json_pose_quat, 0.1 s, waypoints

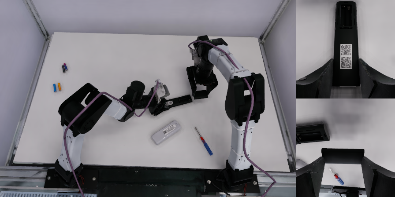R 368 -207 68, 0 3 -100, 17 -99 -3, 62. L 331 -59 19, 29 -89 -34, -95 -31 -2, 40. Camera -163 6 945, 49 1 -87, 2 -100 0
{"right": {"position": [0.368, -0.207, 0.068], "rotation": [0.016, -0.996, -0.084, 0.001], "gripper": 0.062}, "left": {"position": [0.331, -0.059, 0.019], "rotation": [0.332, 0.657, -0.486, 0.470], "gripper": 0.040}}

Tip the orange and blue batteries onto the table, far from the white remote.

{"right": {"position": [0.366, -0.173, 0.068], "rotation": [0.013, -0.994, -0.111, 0.009], "gripper": 0.052}, "left": {"position": [0.326, -0.069, 0.015], "rotation": [0.355, 0.641, -0.494, 0.468], "gripper": 0.025}}
